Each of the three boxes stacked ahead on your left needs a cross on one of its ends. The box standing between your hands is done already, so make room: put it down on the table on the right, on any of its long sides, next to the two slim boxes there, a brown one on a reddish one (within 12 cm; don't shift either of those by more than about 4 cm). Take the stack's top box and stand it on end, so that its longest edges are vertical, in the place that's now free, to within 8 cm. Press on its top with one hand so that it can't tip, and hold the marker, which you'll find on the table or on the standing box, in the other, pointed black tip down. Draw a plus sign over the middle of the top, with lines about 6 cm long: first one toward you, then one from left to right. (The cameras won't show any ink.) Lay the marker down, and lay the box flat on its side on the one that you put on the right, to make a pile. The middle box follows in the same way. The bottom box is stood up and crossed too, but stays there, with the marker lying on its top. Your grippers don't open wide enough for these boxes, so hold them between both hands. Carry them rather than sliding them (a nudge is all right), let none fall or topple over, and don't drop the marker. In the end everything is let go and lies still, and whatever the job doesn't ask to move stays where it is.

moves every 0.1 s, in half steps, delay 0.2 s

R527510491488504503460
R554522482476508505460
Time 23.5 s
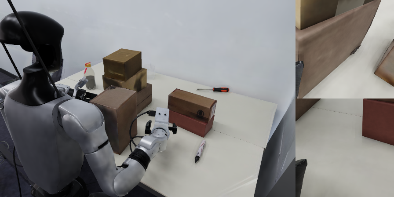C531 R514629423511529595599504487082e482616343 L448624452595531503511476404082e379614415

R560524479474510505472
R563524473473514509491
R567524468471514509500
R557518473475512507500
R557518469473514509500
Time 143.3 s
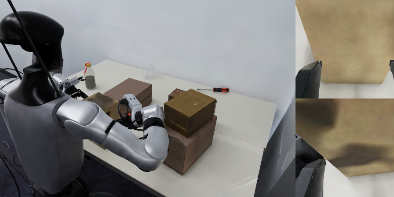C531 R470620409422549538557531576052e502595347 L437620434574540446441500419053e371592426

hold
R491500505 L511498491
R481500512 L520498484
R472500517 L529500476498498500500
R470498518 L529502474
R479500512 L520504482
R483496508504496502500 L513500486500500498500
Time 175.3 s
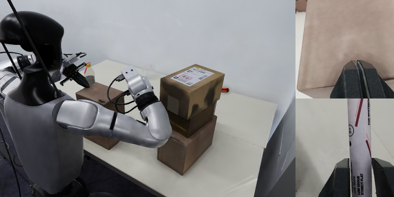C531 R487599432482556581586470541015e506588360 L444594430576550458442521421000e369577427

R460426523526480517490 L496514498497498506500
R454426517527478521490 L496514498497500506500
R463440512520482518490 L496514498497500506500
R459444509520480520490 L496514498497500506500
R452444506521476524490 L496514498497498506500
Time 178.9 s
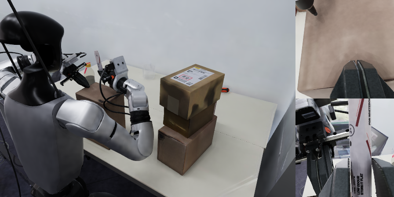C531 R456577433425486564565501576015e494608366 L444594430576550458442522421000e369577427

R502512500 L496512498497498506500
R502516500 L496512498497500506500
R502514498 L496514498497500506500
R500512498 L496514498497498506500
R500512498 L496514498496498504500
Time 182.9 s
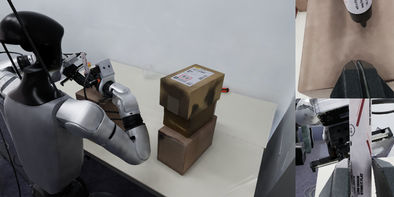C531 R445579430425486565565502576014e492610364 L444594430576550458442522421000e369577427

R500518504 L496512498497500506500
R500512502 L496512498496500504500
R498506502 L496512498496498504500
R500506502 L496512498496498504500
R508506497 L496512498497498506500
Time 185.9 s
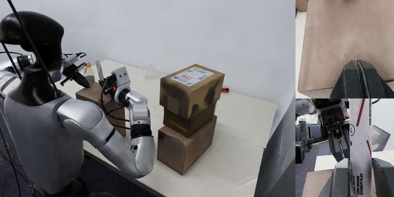C531 R458582422425485564565501576015e495608351 L444594430576550458442522421000e369577427

R500486502 L494488499497500506500
R500474500 L496474498
R500464498 L498462498
R496464498503496494490 L496470500
R494470499499494488490 L492484501500500500500
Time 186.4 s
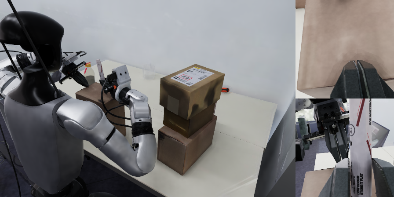C531 R459580422426488566566503575015e497606353 L443591430574553458441519421000e369576427

R495484505491492477490 L490490501502500500500
R495492509485490472490 L488490501504502500500
R493502511482488468490 L486490502504502500500
R491512511478488466490 L486488502504504500500
R491516511478488466490 L486488502504504500500
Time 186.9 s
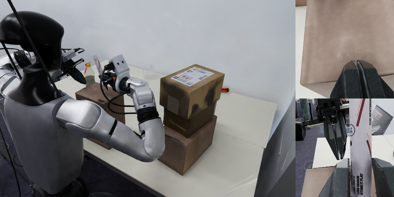C531 R458578424421511561561497579015e503595360 L440590431572555458441518421000e369573426

R493516511476488467490 L488488501504504502500
R495518511476488467490 L486490502504502502500
R499518510476490467490 L486490502506502501500
R501516508476492467490 L484488504506502501500
R503514506476494465490 L486486504504504502500
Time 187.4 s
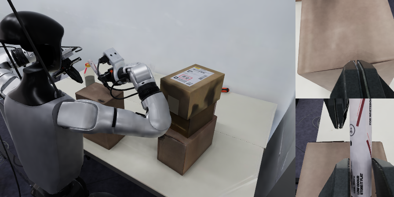C531 R457582425423540549553497585015e506582368 L437590431570559459440517422000e368571424

R502510502476496465490 L486488504504504502500
R502510500474498465490 L487490506504504502500
R500512498474500465490 L487492506506504501500
R502512498476502463490 L487492508504504502500
R502514496478504462490 L487492508504504504500
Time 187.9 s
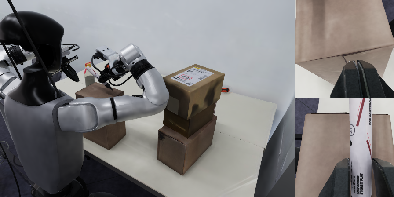C531 R457585424438571535550501587015e503567377 L433589432567562458437517425000e367569423

R502514498478504462490 L487494508
R500520498478504462490e463440524 L485496510504502504500
R502522500480504464490e462444521 L485496510504504504500
R500518498485502478490 L491492507504504500500
R496516500493500489490 L495496505
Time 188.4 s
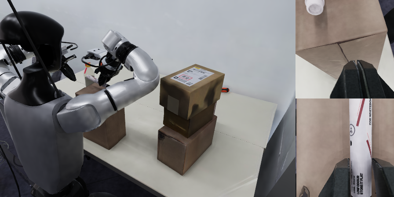C531 R458588423460589523552501585015e498558382 L430588434564565458434517426000e367569423

R496510504 L496498502
R491508507 L500494502
R491508507e498490496 L500494500
R489506507504496500490e495484493 L502494500
R489502505 L500494500
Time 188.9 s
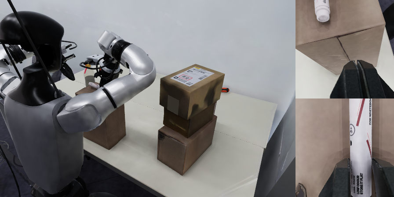C531 R459593423466592519554502584015e496555383 L429588434563565458434517427000e367569423

R489498505 L502494500
R491492507506496501490 L502496500
R491492507506496501490
R491492507506496501490
R491492507506496501490
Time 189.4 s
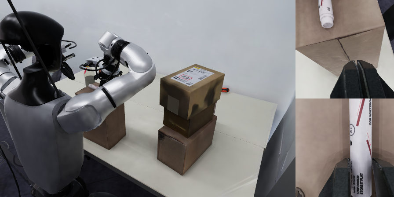C531 R459594422466592519554503584015e495554383 L430588434564565458434518427000e367569423

R493492507504496502490
R495492505
R496496502
hold
hold
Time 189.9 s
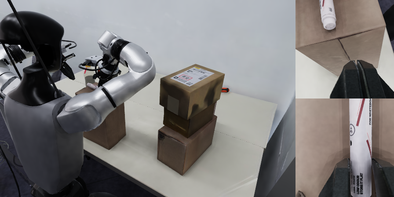C531 R458593423465592520552502585015e495554383 L430588434564565458434518427000e367569423

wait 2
R500500500500500500526 L500500500500502502540
R500500500500500500526 L500500500500502502540
R500500500500500500521 L498504500500500502540
L496506502498498502525
L500500500500500500511
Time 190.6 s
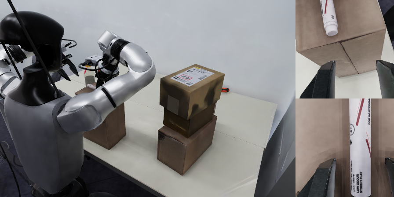C531 R458593423465592520552502585039e495554383 L430588434563565458434517427044e367569423

L502496498
hold
hold
hold
R500488500
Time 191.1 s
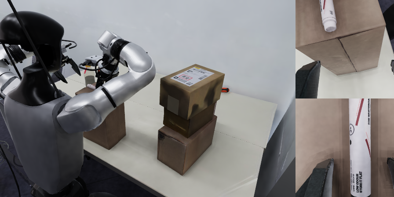C531 R458594423465592520552502585039e495553383 L429588434563565458434517427055e367569423

R500476500
R500460500
R504456500
R520464484509500509515
R535478470516498516515e542502425
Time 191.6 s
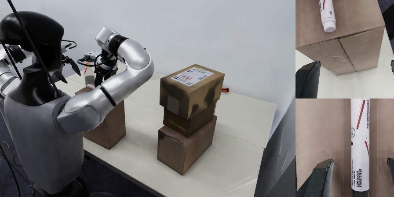C531 R457587423465591520552501586039e495551380 L429588434563565458434517427055e367569423

R534486460520494520509e548514414
R509494471512490513500
R503498477509492511500
R506494479509494509500
R512494479509496511500
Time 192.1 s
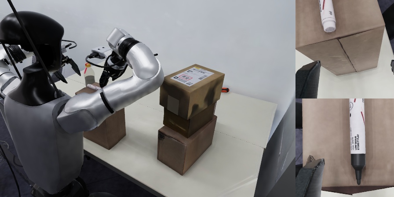C531 R464584418456584531552496586054e501552367 L429588434563565458434517427055e367569423

R508496481507494509500
R506498483507494507500
R506496485507494507500
R506496485507496507500
R509496487507496507500
